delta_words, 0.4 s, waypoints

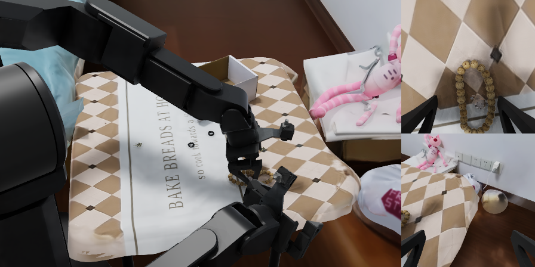R 173 694 598, 71 39 58, 63 -1 -77, 99. L 107 745 758, 27 96 -3, -7 -1 -100, 71. Camera 764, 0 65 76, 100 0 0

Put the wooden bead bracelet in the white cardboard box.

R right 0 tipaway 0 close 1 L left 3 down 10 near 7 cw 1 tipleft 1 close 56
